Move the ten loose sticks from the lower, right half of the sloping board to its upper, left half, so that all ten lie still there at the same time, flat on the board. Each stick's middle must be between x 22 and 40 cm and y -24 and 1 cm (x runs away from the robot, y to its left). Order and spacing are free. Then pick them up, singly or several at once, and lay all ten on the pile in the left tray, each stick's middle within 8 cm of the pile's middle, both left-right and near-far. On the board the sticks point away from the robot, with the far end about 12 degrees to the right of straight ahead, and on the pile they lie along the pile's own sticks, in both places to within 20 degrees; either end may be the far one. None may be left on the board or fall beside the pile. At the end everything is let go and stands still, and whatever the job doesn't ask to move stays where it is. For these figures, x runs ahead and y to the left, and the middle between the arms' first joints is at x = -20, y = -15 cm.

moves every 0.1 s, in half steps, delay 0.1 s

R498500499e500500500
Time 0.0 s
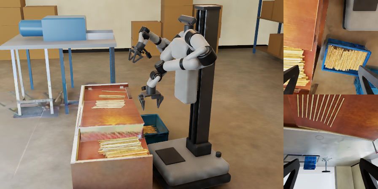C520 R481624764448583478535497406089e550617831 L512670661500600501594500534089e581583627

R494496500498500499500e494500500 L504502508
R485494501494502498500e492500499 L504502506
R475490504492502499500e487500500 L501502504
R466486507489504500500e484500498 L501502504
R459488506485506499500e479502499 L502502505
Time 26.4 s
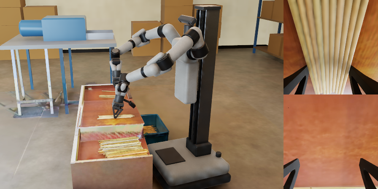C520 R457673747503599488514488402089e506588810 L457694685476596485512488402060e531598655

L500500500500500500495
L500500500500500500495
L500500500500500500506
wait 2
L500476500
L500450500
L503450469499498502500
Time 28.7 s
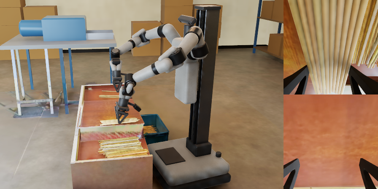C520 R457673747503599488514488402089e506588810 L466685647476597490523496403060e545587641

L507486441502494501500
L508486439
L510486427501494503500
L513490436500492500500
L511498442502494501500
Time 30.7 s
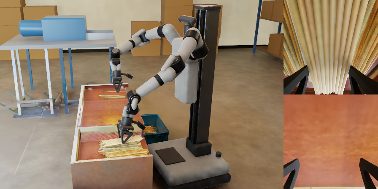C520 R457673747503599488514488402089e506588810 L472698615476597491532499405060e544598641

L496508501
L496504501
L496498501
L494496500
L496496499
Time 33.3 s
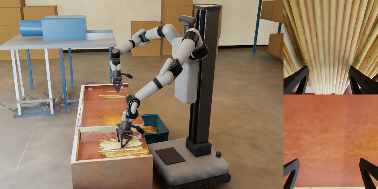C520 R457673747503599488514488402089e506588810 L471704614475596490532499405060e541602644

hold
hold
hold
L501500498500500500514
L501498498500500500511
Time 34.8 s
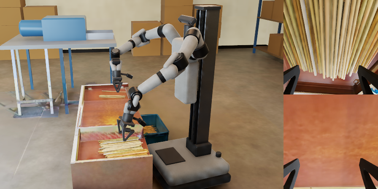C520 R457673747503599488514488402089e506588810 L475689618474596492532500405089e551590637

L563420502
L561426501
L545442499
L530454498
L516476497
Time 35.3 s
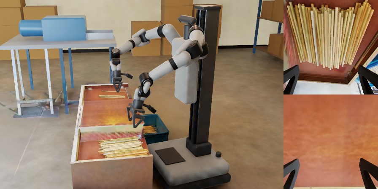C520 R457673747503599488514488402089e506588810 L487675620475596491532500405089e564576633

L508492501
L503500497
hold
hold
hold
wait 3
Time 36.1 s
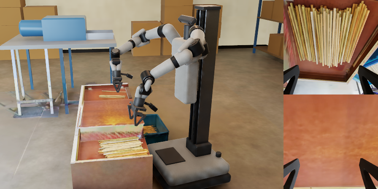C520 R457672747503599488514488402089e506588810 L488673620474596490532499405089e566574633

hold
hold
hold
hold
hold
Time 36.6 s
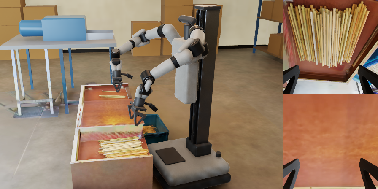C520 R457672747503599488514488402089e506588810 L488673620475596490532499405089e566574633

hold
hold
hold
hold
hold
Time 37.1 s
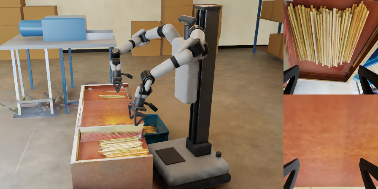C520 R457672747503599488514488402089e506588810 L488673620475596490532499405089e566574633

done
